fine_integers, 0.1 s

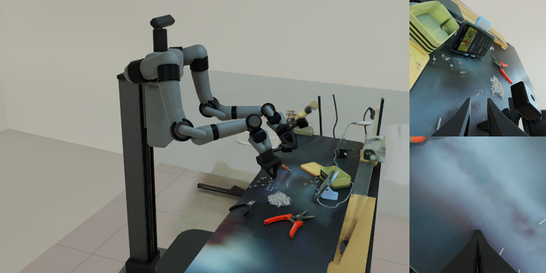R 549 -73 13, 27 25 -93, 65 -76 -2, 0. L 612 48 108, 53 -81 -24, -40 -49 78, 17. Base. Camera 794 -1804 816, -28 90 -34, 95 30 0
54856,-7297,1321,-27745,-10140,-5146,0,61221,4832,10811,18981,-591,8531,1660,0,0,0

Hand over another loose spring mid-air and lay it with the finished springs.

54824,-7683,2148,-27694,-9921,-5130,0,61233,4831,10830,18981,-595,8537,1754,1,0,4
